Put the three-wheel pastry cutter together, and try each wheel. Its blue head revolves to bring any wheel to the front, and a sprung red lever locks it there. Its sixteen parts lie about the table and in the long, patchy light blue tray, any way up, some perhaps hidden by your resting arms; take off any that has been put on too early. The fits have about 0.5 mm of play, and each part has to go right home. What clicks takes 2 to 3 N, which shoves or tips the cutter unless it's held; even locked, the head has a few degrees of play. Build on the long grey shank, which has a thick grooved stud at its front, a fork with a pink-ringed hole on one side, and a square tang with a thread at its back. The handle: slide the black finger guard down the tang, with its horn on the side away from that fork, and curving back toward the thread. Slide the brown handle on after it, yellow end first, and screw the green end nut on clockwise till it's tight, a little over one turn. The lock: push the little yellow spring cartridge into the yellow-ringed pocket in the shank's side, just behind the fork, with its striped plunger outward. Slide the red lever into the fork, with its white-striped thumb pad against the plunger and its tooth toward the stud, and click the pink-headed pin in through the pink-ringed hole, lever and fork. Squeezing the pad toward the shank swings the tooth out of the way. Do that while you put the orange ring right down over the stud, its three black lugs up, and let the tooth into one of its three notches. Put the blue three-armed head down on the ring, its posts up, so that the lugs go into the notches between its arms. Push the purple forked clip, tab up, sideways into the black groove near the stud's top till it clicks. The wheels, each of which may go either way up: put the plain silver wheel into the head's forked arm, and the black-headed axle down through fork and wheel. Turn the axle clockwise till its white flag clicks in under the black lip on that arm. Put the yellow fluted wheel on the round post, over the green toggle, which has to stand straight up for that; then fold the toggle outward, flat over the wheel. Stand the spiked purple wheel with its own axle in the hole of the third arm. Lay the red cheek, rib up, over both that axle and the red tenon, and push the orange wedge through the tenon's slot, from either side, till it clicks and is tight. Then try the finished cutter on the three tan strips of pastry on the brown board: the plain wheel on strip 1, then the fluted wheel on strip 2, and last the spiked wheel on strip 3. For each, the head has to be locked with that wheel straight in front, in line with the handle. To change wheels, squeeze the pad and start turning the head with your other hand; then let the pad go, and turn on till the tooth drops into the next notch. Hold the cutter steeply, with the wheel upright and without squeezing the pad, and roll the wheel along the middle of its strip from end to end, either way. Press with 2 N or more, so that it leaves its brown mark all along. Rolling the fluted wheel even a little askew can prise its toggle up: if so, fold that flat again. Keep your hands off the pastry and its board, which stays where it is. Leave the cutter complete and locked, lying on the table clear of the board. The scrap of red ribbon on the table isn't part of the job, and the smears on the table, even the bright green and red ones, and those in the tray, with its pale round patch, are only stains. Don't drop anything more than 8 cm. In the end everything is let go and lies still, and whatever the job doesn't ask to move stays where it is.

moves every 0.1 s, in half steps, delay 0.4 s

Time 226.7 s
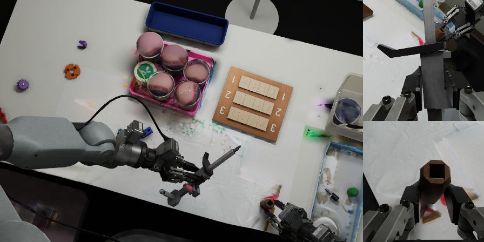C577 R556816265450571549569499572028e612699167 L512795280585546476508442419024e395688284

R497502495
R497502495
R497502495
R497502497
R497502497
R497502497
R499502496
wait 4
R500474500500496498490 L490516512513514522490
R498444500501494496490 L478534523526526546490
R495432515511472485490 L482528539533534548490
R490438522519452475490 L484524532528538547490
R492450530524442468490 L492514522516522527490
R490456529526438468490 L504498511508506507490e505500505
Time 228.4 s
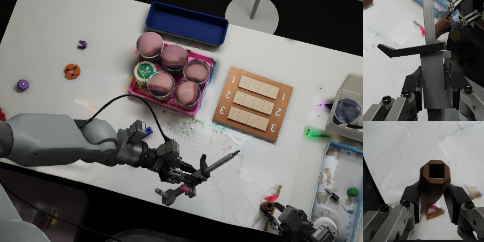C577 R556813263450573547567499574028e615697167 L508801281573562473510451414024e397686287

R487460527524436470490 Le492506491
R490460529523436475490
R488460531526436476490
R490462531526436476490
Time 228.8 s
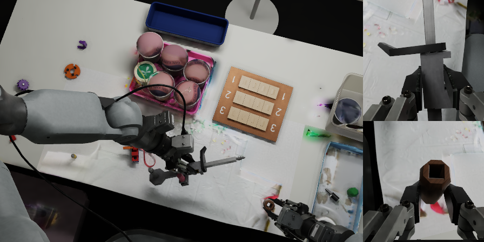C577 R555804265449578536531477592028e621691172 L507804286554579472504464407024e402680294

R487462527524436480490
R488460529525434482490
R490462529523434485490
R488462529524432487490e499518541
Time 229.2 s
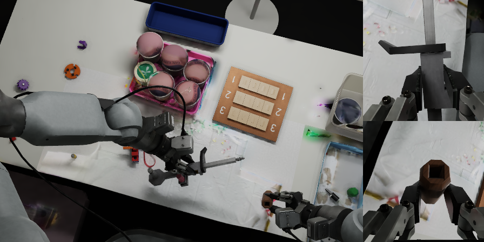C577 R553799267450583524480462590028e624691180 L507804285554579472504464407024e402681294

R490462529524432489490
R487462527524432489490
R489462527523432491490
R485462528523432495490e554396632
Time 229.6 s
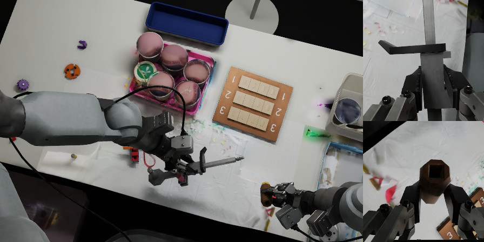C577 R552793270451586513436455563028e625692188 L506804286554579472504464407024e402681294

R501466524522430495490
R502468518522424495490e528340672
R508464517523414495490e507344668
R514460517525408495490e490356653
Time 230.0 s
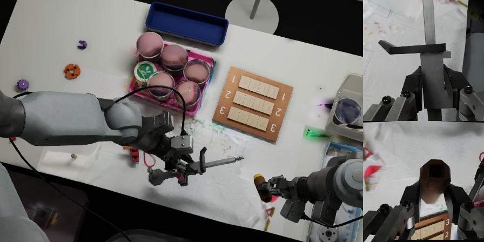C577 R548786274452588502414452515028e628684206 L506804286554579472504464407024e402681294

R521458520524408497490e479384621
R517462523520422500490
R502468520516430507490
R492466518515430511490e462440573
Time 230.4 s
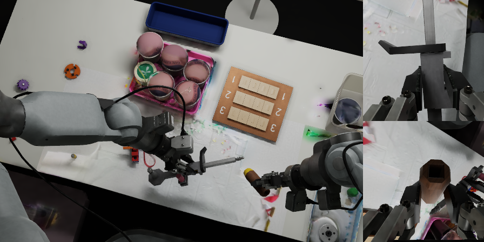C577 R546781276454588490420454461028e630665230 L506804286554579472504464407024e402681294

R495466524517432511490e456434573
R500468520517432513490
R498468519514432516490
R496468519514432516490
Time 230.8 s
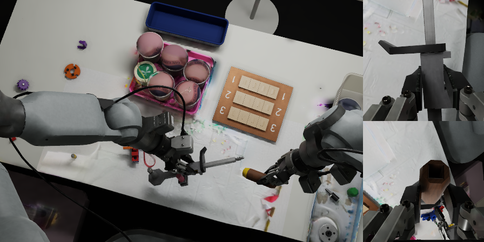C577 R546775279457588478450457425028e625652245 L506804286554579472504464407024e402681294

R497478517508460509490
R500490510502490502490
R501496504
R498496502
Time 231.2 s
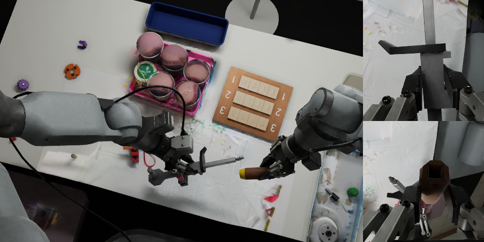C577 R545770282461586467498463407028e618644255 L506804286554579472504464407024e402681294

R498496502
R498496502
R498496502
R498496500
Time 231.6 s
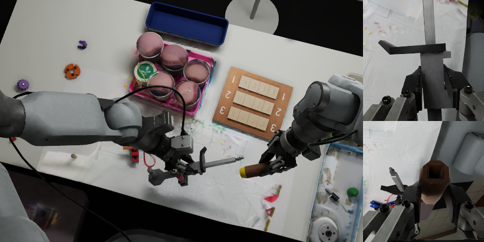C577 R545769283462586466502464407028e616643258 L506804286554579472504464407024e402681294

R498496500
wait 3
R510520516
R523544532497500503490
R530552535
R530550535498502500490
R522544528
R521540524498502500490
R516532519
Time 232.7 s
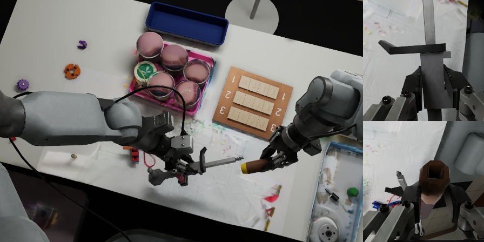C577 R548775288461585465503463407028e614647261 L506804286554579472504464407024e402681294

R514524517498500502490
R505520513
R504520511
R499516506
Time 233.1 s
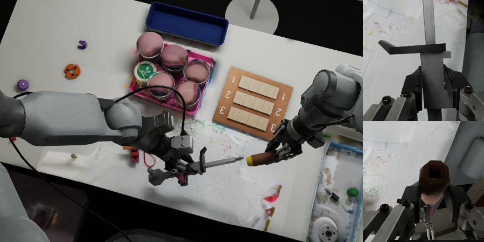C577 R552781292460584464502462408028e611652263 L506804286554579472504464407024e402681294

R499516506
R499516506
R499516506498500502490
R499510504
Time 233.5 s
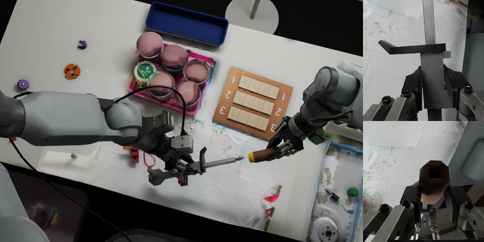C577 R553785294459584464503462408028e609656265 L506804286554579472504464407024e402681294

R501506504
hold
hold
hold
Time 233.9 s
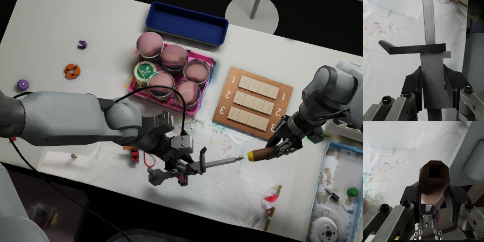C577 R553787295459583463503461408028e608658266 L506804286554579472504464407024e402681294

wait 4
R495496497506498501490
R493490495512496499490
R491492494508496500490
R489498494
R491504498
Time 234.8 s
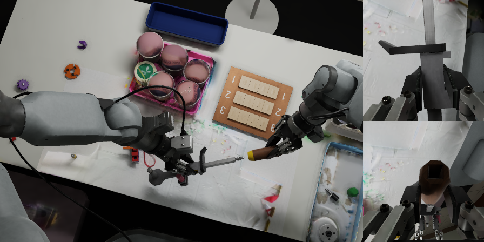C577 R552787296458584465504463407028e608658266 L506804286554579472504464407024e402681294

R495504497
hold
hold
hold
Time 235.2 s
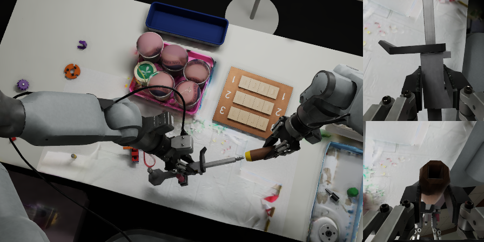C577 R550786295459585467505466406028e610656265 L506804286554579472504464407024e402681294

R498502498
R493502497
R489504496
R485504497
R489504498
R489502498
